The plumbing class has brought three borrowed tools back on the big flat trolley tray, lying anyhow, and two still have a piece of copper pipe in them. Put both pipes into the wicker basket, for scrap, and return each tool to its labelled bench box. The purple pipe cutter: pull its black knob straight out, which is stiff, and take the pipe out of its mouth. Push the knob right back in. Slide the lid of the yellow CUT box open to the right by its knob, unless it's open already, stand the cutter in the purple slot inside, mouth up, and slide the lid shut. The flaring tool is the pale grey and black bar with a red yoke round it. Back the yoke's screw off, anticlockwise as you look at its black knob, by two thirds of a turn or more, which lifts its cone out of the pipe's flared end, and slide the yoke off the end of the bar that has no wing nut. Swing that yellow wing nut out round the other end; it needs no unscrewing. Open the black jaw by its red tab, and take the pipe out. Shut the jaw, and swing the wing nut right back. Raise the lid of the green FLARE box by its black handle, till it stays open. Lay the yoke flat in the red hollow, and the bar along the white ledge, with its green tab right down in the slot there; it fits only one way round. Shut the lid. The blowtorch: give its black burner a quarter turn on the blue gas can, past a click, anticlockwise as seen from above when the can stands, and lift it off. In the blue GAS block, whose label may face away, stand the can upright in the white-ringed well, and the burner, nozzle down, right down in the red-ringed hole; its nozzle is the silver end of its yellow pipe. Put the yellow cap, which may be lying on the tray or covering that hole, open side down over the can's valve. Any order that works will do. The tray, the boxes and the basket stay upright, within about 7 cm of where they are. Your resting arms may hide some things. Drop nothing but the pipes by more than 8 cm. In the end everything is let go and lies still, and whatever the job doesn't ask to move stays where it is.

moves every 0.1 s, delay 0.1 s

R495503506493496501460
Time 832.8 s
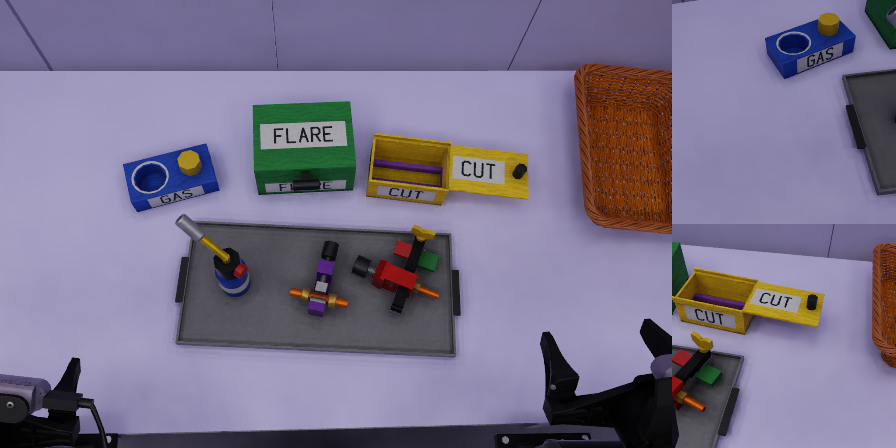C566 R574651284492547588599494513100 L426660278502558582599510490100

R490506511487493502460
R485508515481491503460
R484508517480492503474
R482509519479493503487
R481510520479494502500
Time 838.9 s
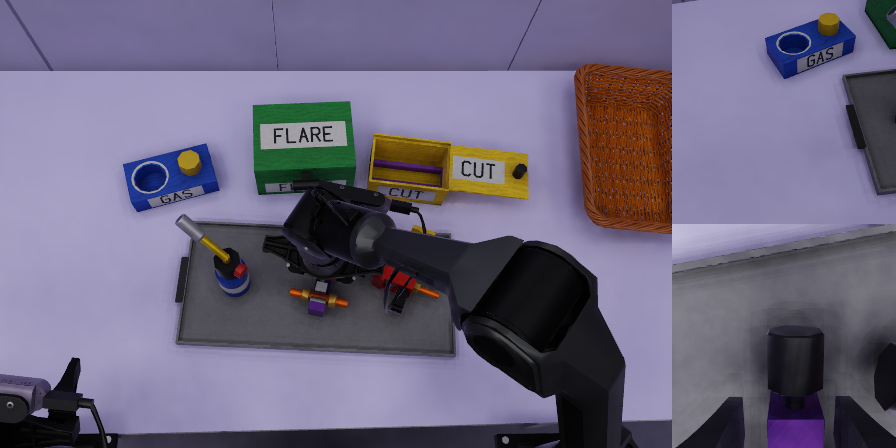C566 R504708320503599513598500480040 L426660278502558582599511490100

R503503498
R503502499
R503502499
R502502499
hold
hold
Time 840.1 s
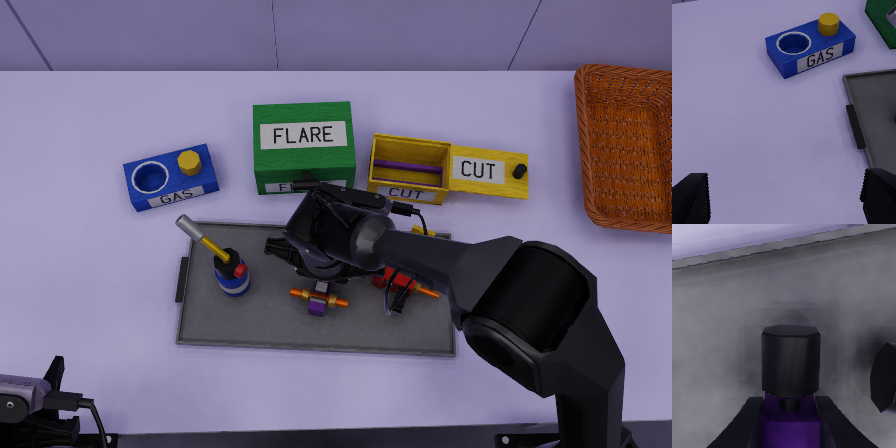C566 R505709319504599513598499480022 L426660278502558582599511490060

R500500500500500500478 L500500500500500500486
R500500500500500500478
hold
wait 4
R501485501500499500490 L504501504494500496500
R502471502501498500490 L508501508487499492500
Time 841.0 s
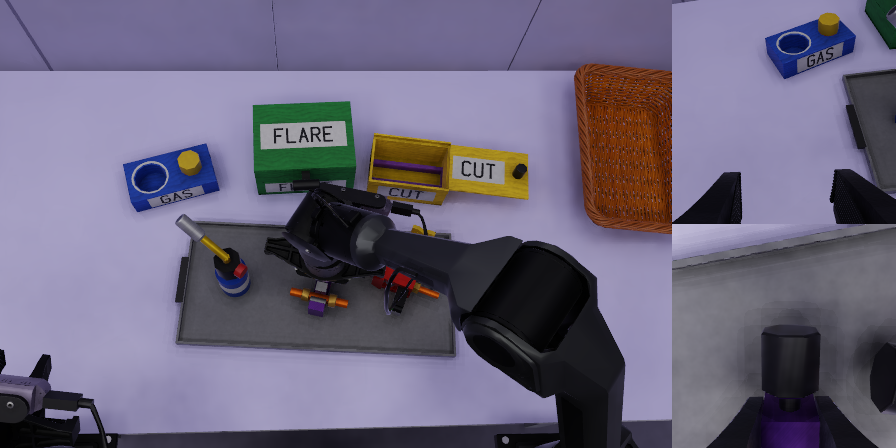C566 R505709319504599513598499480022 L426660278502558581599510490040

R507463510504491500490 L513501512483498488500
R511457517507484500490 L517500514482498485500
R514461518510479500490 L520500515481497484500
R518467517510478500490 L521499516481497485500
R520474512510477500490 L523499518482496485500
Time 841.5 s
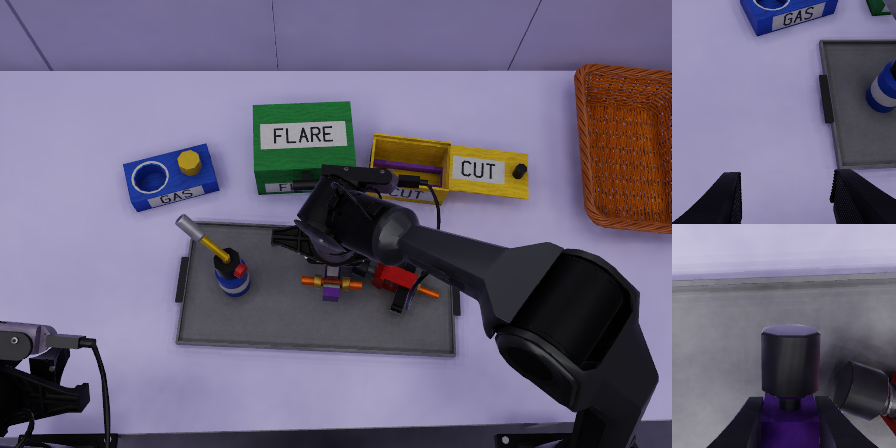C566 R509698322502598520600499497022 L430662282510576565599494492040

R518478510511477501490 L524499518482495485500
R516480508512477502490 L527500519482494485500
R515481506512477502490 L529500520482493485500
R515482504512477502490 L532500521482492486500
R514483503512476502490 L533500521482491486500
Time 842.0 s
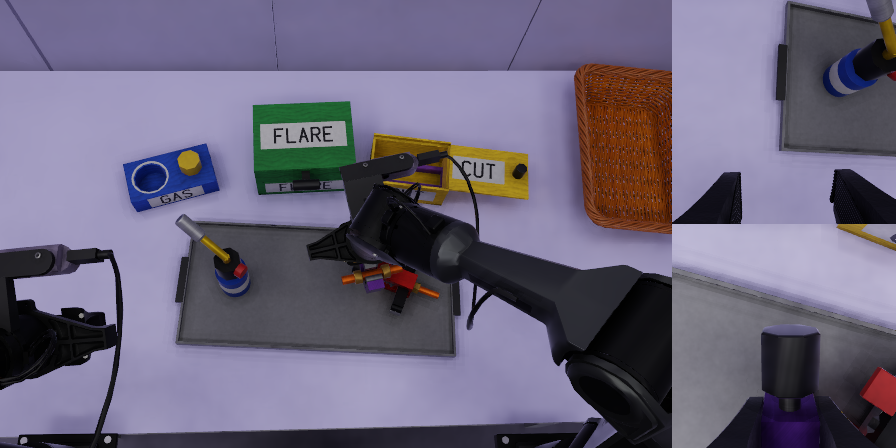C566 R518693324495595530596496528022 L439663289521588543597475504040

R513484501512476502490 L536501521482490487500
R512485500512476501490 L539502521482490487500
R511486498512477502490 L542502521482490488500
R510486496512478502490 L543503521482489489500
R505487499510484502490 L532501515487491492500
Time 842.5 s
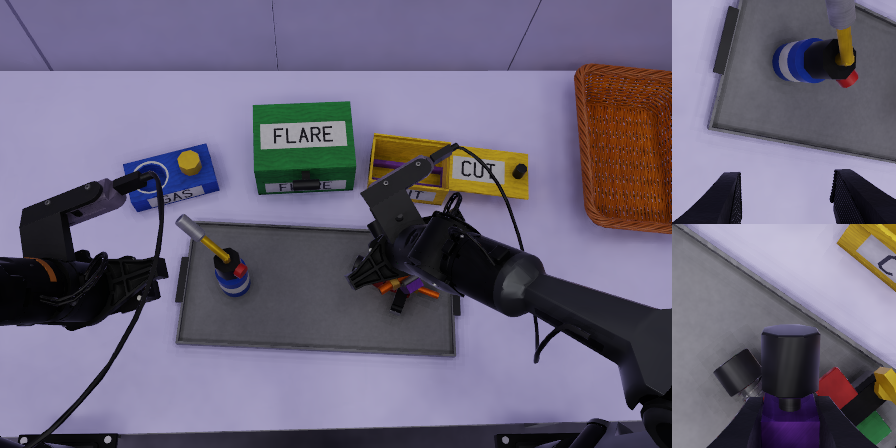C566 R526690321484591538582491556022 L453664297531592522590464523040

R502488499509485503490 L532502514488491492500
R502488497510484503490 L537503515487491492500
R501488498509485503490 L535502514489492493500
R500488496509486503490 L537503514489491493500
R500488496509486504490 L540503514488490493500
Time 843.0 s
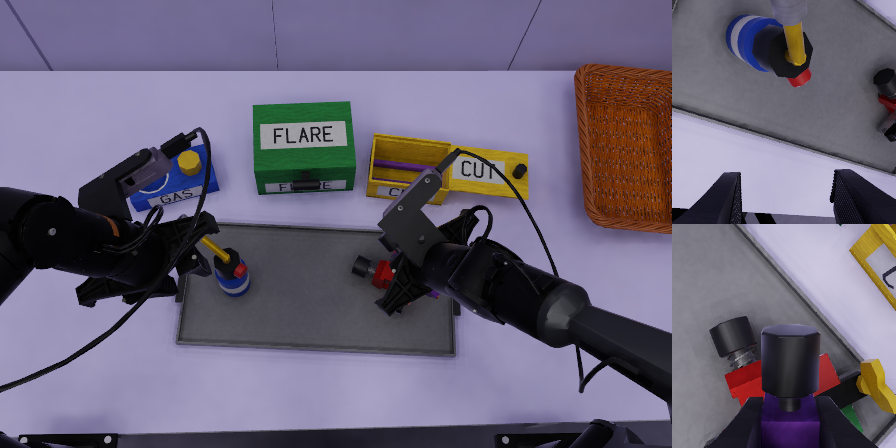C566 R531689317476588542567484572022 L466666303537593509584463540040

R499488496508487504490 L539503514488490494500
R498489497508488504490 L541503513488490494500
R497488498508489504490 L543504513488490494500
R497488498508490504490 L545504513488489494500
R496488502507494504490 L546505513489489494500
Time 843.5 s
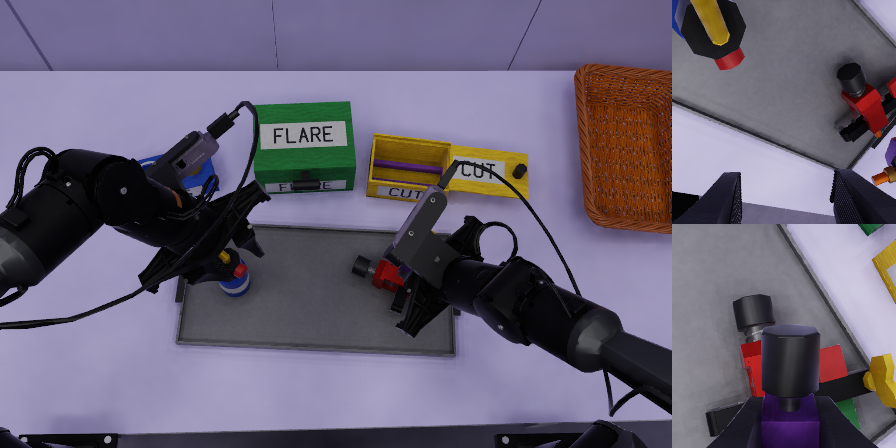C566 R533689313468585542553480582022 L481668309542591499575466556040

R495488505505497504490 L546505512489489494500
R495488507504500504490 L547505511489489494500
R495488508504500504490 L533503507492492495500
R494488508504501504490 L533503507492493495500
R495489508504501504490 L537503508492493495500
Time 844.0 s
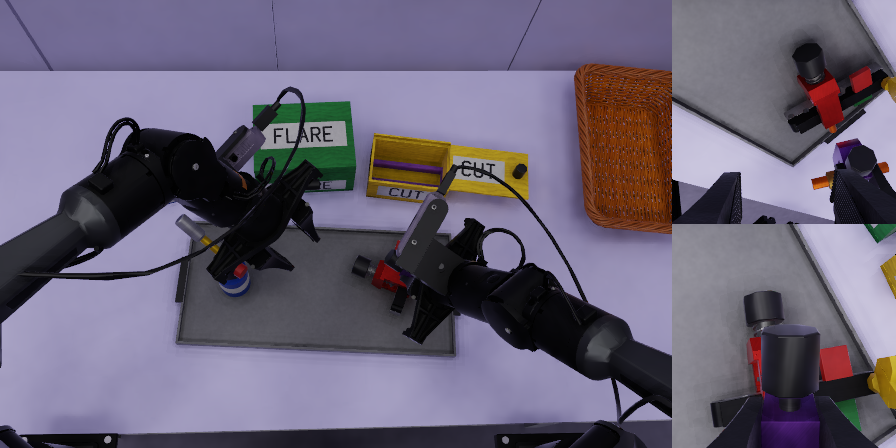C566 R533689312466584541549479584022 L497671313548588494565470570040

R495490507504501504490 L542504508491492495500
R496492506503501503490 L533503505493493496500
R497494504 L528503504494494497500
R498497502 L525502504495495497500
L525502504495495497500
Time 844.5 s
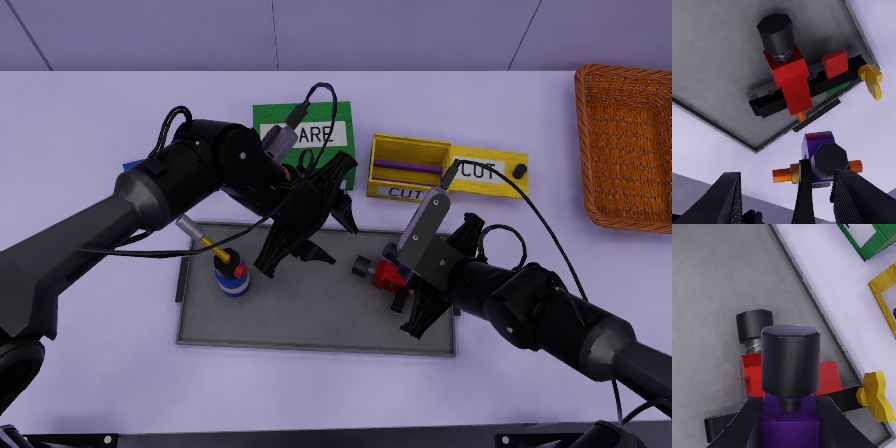C566 R532686314464582544551477583022 L509673316552585490558474577040

L522502503495496497500
L519501502496496497500
L516501501497497497500
L514501501497497497500
L514501501497497498500
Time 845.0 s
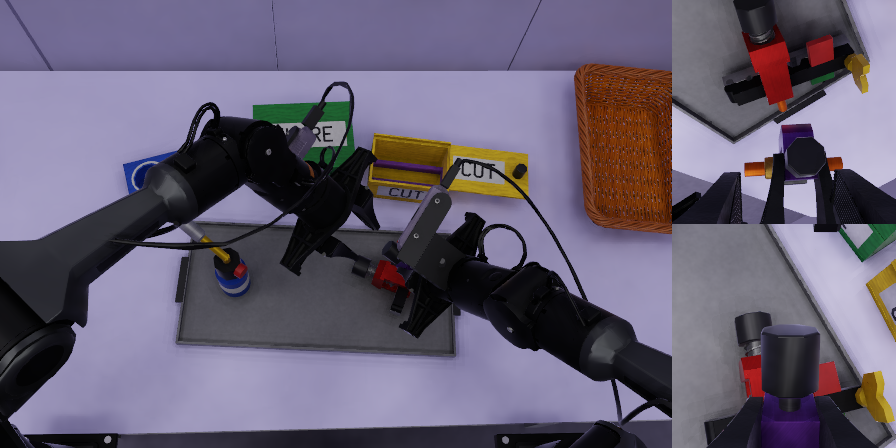C566 R532686314464582545552478583022 L515674318554584489554476581040

L514501501497497498500
L513501501497498498500
L510500500498498498500
L507500500
L506499499
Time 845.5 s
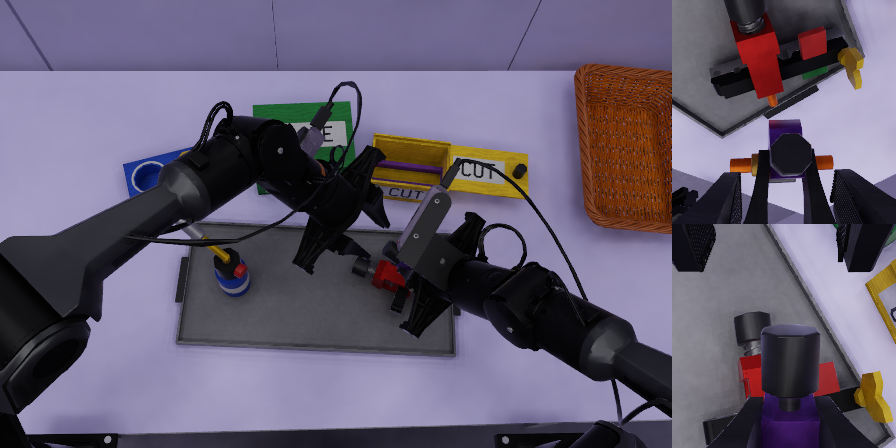C566 R532686314464582545551478583022 L519674318555583489552477582040

L505500499
L505500499
L505500499
L504500499
L502500500
hold
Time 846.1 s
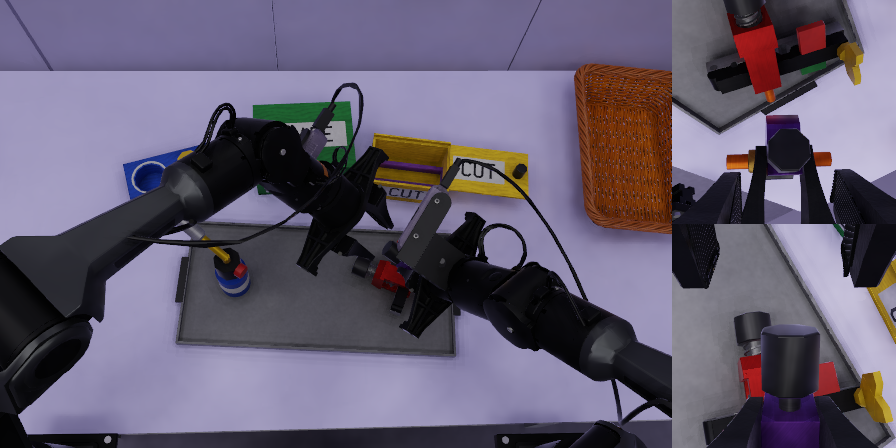C566 R532686314464582545551478583022 L520674318556582489551477583040

hold
hold
L505507500
L509512499
L511515498
L508511498
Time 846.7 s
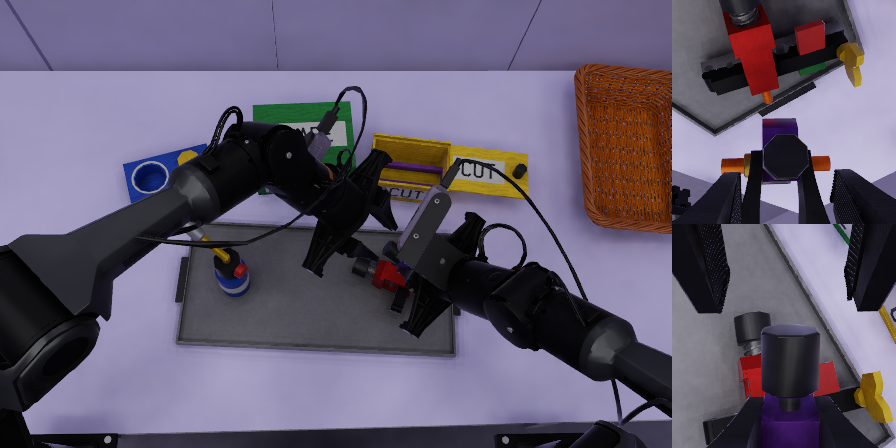C566 R532686314464582545551478583022 L522676318556582489550477583040

L506509499
L505509499
L505509499
L505509499500500501500
L504508498
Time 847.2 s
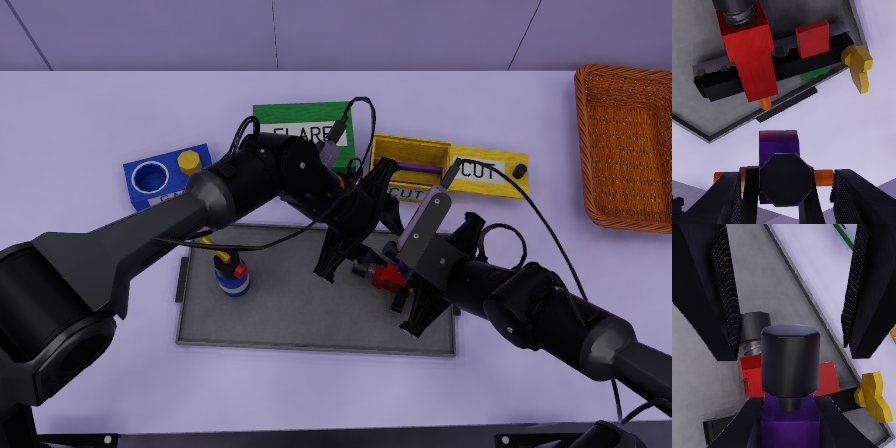C566 R532686314464582545551478583022 L525680318556582489550477583040

L504508499
L504506500
L502504500
hold
hold
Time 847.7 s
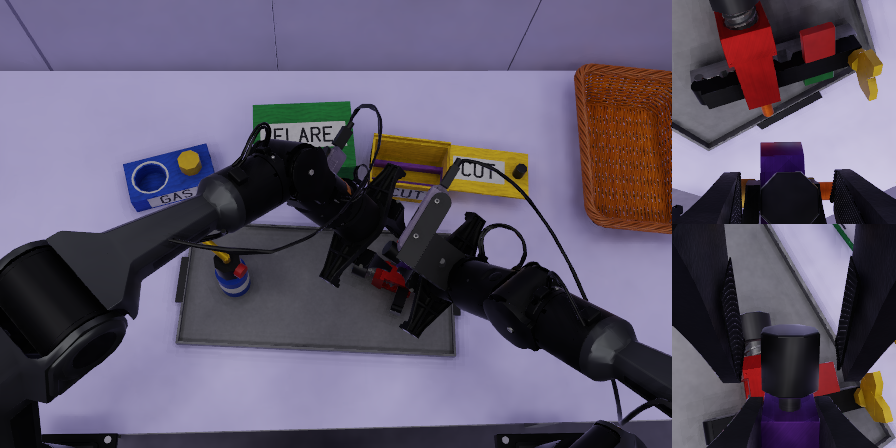C566 R532686314464582545551478583022 L526683317556582489550477583040

hold
L500500499500500501460
L500500499500500501460
L500500500500500500475
L500500500501500500479
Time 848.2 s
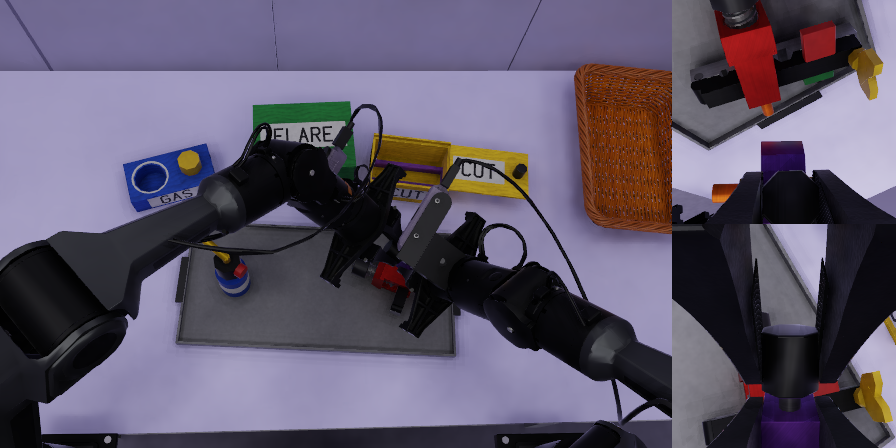C566 R532686314464582545551478583022 L526683317556582489550477583022

L500500500501500500479
L500500500501500500479
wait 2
R503504497498500499490 L495497505
R506509493496500497490 L490494509502499500490
R508512492495500496490 L487492512
R509514490494500496490 L485491513503498500490
R509514490494500496490 L486491513
R508513490495499496490 L487491512
R509513490495500496490 L490492511
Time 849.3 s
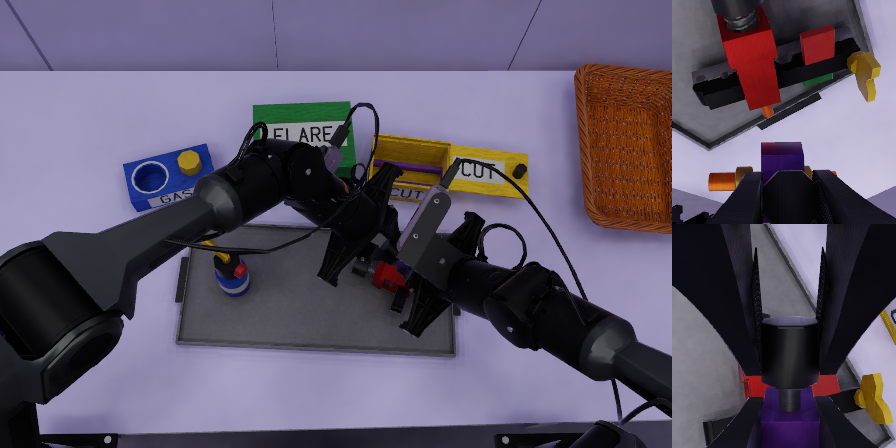C566 R532686314463582545551477583022 L525683318556582489550477584022

R509514490494500496490 L490493511
R507511492495500497490 L492494509501500500490
R505508493497500497490 L493495507
R503506495497500498490 L495496504
R502504496498500499490 L497497503
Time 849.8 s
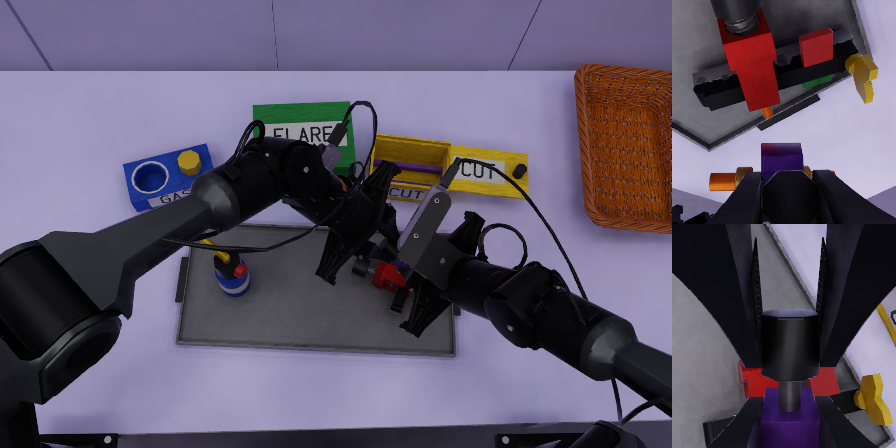C566 R531686314463582545551477583022 L525682318556582489550477584022

R501502498 L498498501500501500490
R499500499500499500490 L498499500
R499500499 L499499499
L498499500
L498499500
L498499500
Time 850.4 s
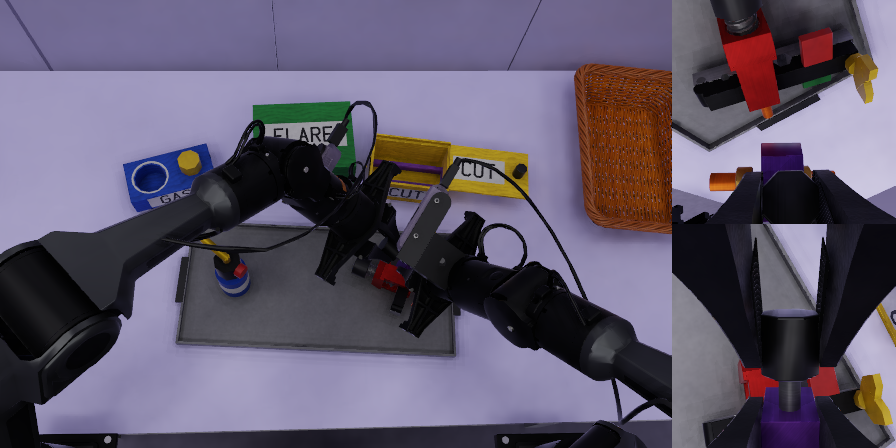C566 R531686314463582545551477583022 L525682318556582489550477584022

L498499500
L498499500
hold
hold
hold
R506508494497500497490 L494496506501500500490
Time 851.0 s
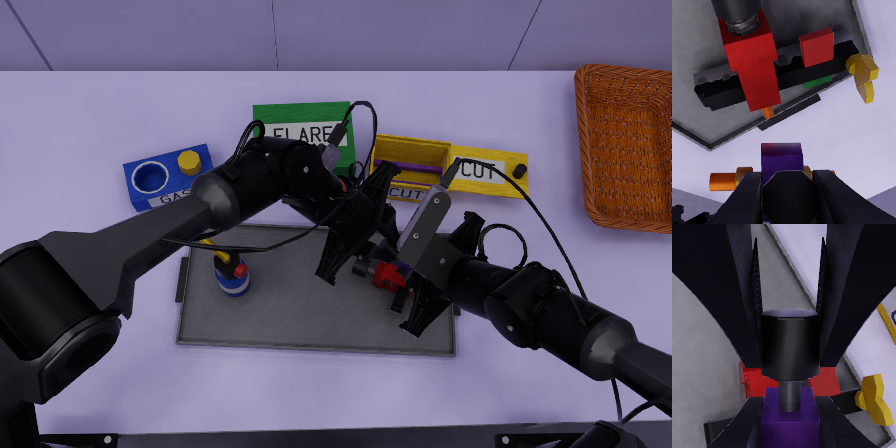C566 R531686314463582544551478583022 L524682318556582489550477584022

R512516489494501495490 L489492513503499500490
R515520485492501493490 L487491517503498500490
R518524482490501492490 L487490519504497499490
R517524482490501492490 L489491518504497499490
R517523482491501492490 L490492517503497499490
R517523482490501492490 L490492517503496499490
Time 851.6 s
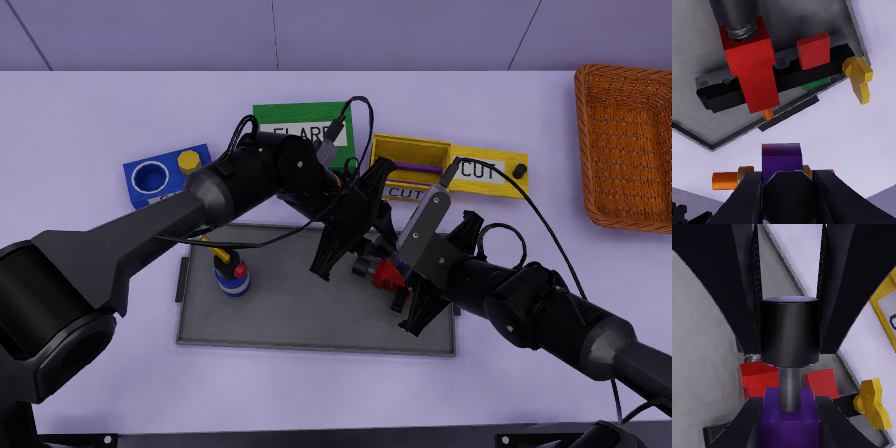C566 R531686314462581545551477583022 L523681319555583489551477583022

R517523482490501492490 L490492517503496499490
R514518486492501494490 L493495513502497500490
R510514489494500495490 L495496510
R508511491495500496490 L496497507501498499490
R507509493496500497490 L497498506
R506508494497500497490 L498498504500499500490
R505506495497500498490 L499499503
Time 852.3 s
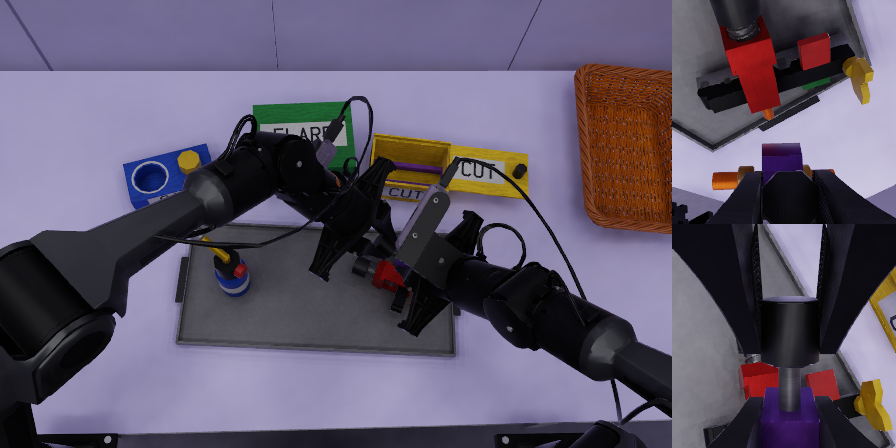C566 R531686314462581545551477583022 L523681319555583489551477583022

R504505496498500498490 L500500502
R502503497 L501500500499499500490
R501501499499500499490 L502501499
R502501499 L502501499
R502501499 L502501499
R502502499 L502501499
R502502499 L502501499
R502501499 L501501499
R502501499
R502501499
R502501499
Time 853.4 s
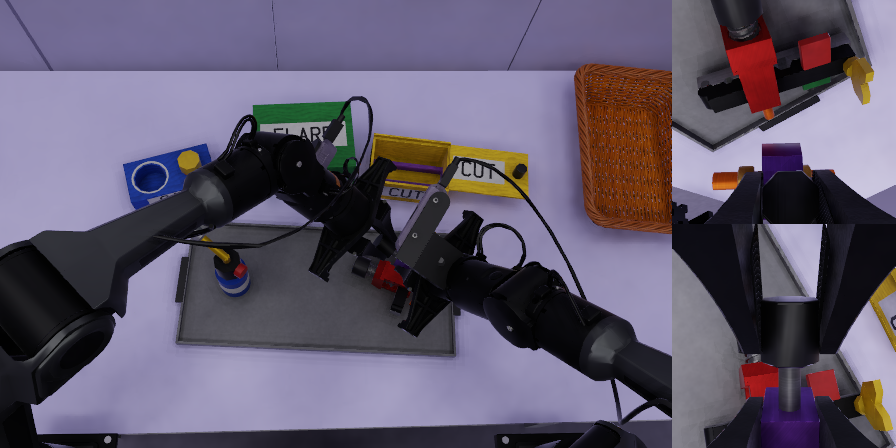C566 R531686314462581545551477583022 L523681319555583489551477583022

R502502499
R501502499
R501501499
R501501499
R501501499
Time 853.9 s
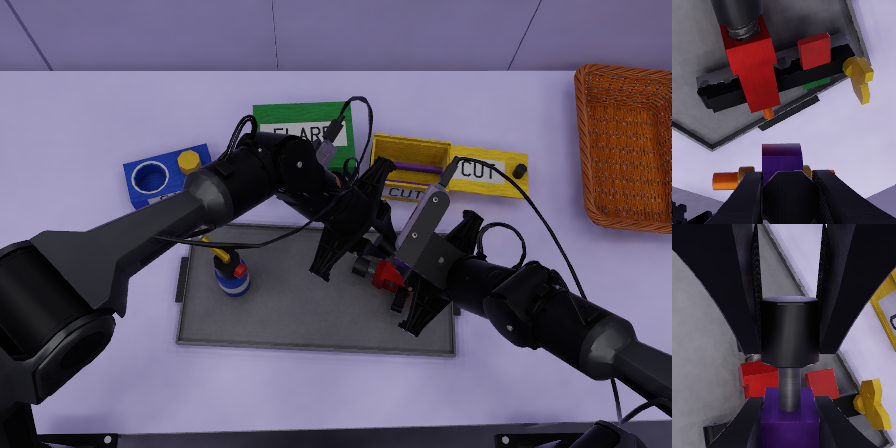C566 R531685314463581545550477583022 L523681319555582489550477583022

hold
R500501499500500500514
R500501499500500500512
R501501499500500500509
L502498500
L503497500
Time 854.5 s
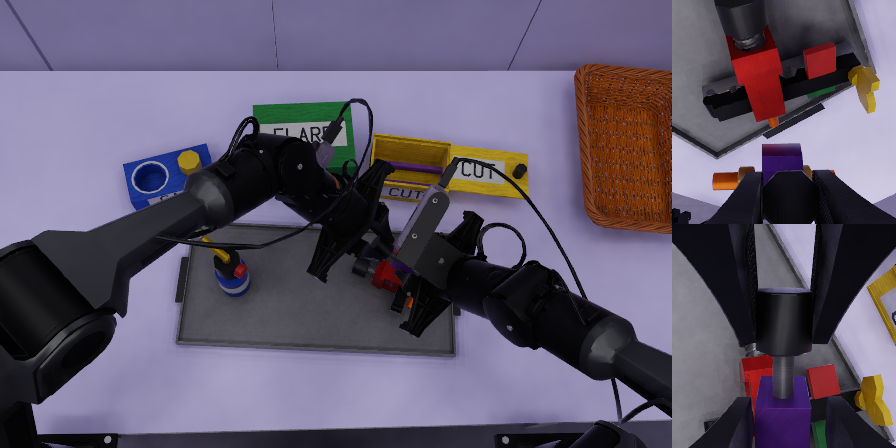C566 R531686314463582544550477584033 L522682319554584489551478583022

L503496500
R504489494500502501500 L503497500
R508478488500503502500 L503497501
R508481485496509505500 L502497501
R504489484493514507500 L502497501
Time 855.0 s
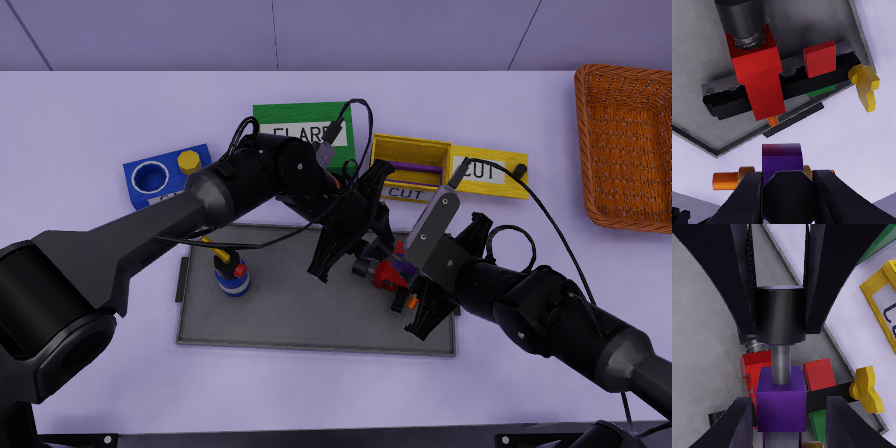C566 R533682312463581545553478582033 L522682318554583489551478583022

R501495484491518509500 L502498500
R500497483491520510500
R501498482490521509500
R501499481490522509500
R501500482490522509500
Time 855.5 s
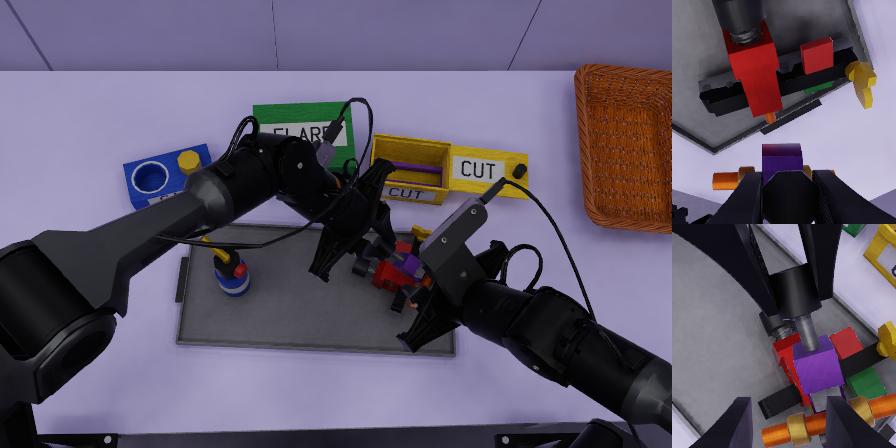C566 R533679305464581545574496567033 L523682319555583489551478583022

R502502482491522509500
R502503484491521509500
R502504485491521509500
R502505487491521509500
R503506489491521509500
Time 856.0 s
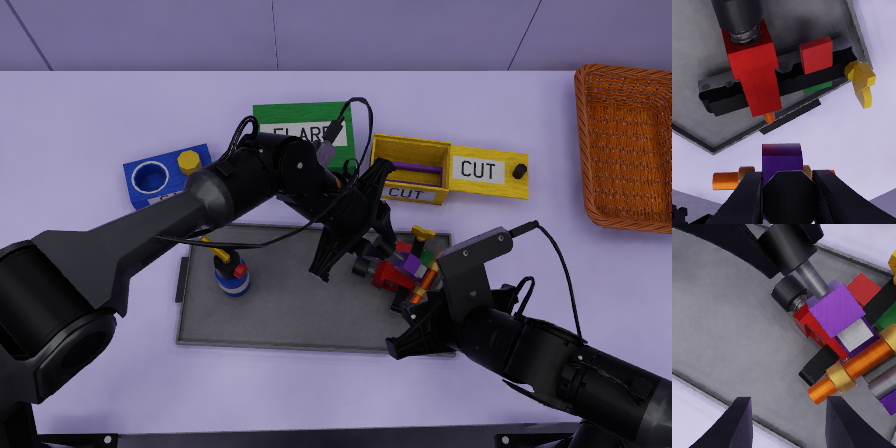C566 R532679298466582545590515541033 L523682319555583489551477583022

R504507492491521509500
R504507494491521509500
R504508498491521509500
R504509501491521509500
R505510506491520509500
